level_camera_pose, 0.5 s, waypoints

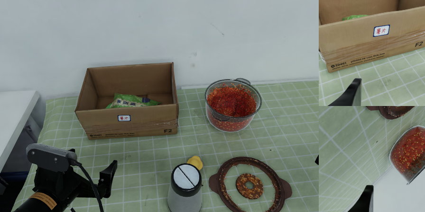R 372 504 252, -44 52 73, -72 -69 5, 90. L -173 441 254, 28 44 86, 95 0 -31, 99. Camera 636, -4 73 68, 100 5 0
R593626313456552573428431505090 L457610314528544586595500469099

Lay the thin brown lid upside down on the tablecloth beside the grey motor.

done
